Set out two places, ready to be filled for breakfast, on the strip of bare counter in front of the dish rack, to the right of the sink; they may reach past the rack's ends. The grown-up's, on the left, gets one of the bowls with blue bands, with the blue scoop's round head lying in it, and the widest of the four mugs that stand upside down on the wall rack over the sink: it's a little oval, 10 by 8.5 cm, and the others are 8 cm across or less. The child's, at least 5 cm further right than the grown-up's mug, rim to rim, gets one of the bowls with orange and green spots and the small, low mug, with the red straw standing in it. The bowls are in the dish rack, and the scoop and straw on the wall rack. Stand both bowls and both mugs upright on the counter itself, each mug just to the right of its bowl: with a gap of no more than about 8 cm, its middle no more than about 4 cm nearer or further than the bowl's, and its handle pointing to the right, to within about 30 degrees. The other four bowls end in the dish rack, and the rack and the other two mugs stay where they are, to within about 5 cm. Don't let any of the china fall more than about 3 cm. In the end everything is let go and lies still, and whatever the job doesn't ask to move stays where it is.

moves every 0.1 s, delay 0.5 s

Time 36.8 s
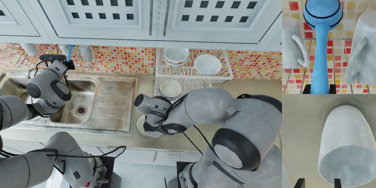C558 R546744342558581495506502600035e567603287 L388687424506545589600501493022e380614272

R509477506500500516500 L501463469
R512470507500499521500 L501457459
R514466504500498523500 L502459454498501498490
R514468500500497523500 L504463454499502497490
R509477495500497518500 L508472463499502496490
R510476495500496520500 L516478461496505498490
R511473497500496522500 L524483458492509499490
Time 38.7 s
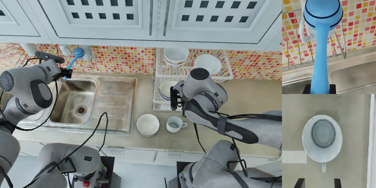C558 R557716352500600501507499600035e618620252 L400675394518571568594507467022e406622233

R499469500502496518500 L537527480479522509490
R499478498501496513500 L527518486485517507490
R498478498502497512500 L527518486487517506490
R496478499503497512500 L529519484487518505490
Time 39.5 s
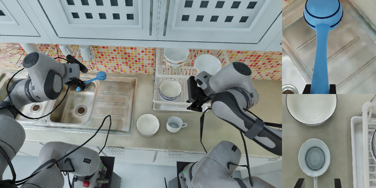C558 R560699355468594509508493599035e630638239 L419691382520593531575505434022e404617241

R493477504506498511500 L535522484492521502490
R492476505507498511500 L537524483493522501490
R491477505507498510500 L537524482494522500490
R491477505507499509500 L540526481496522498490
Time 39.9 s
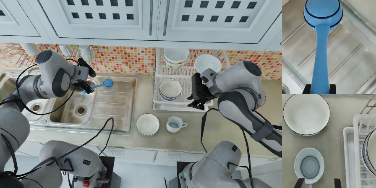C558 R559692356461591514510489599035e632642236 L426698378520596519564502424022e403614246

R490477505507499509500 L542527482497523496490
R490478504506499508500 L542526484499521495490
R490479504506499507500 L543528485500521494490
R490479504506500507500 L544529486501522493490
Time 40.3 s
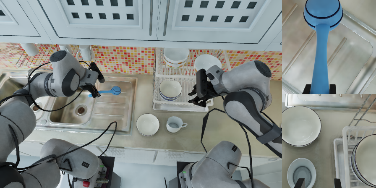C558 R558685358454587520513483598035e633647234 L435704374519598509549499413022e401612252

R490481504506500506500 L541526486501520493490
R490481504505500506500 L542527486500521492490
R490482504505501506500 L542527486501521492490
R490484503504501506500 L540526487501520492490
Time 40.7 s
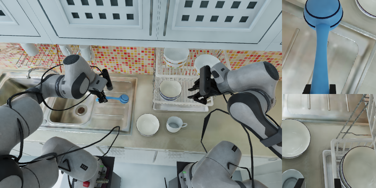C558 R557678360449581528515477596035e635650233 L445712370519598503531496405022e400610258

R489485503504501506500 L540528487501520492490
R489485503504501507500 L541529486501521493490
R489487502504500506500 L539527487500520493490
R488488502504500506500e499502497 L537532488500518494490
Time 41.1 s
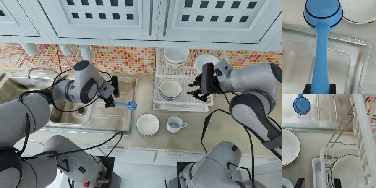C558 R556672363446577534518471594035e635652232 L456719366523597499512497401022e399608264

R487489502504500506500e499502497 L535536489500517494490
R487490503504501506500 L533540489501516495490
R490495502503501505500 L525534491500512496490
R491496502502501505500 L518538493500508498490
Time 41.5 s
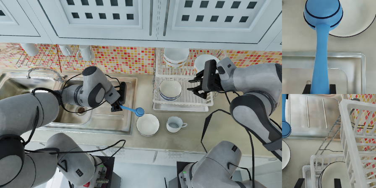C558 R555666365444572540522466591035e635653231 L467727363528596496492498400022e399606273

R491495502502501506500 L514541495500505498490
R490493503503501506500 L512546496500504498490
R491496501502501505500 L508537497500503499490
R491498500501500504500 L505529500501503501490
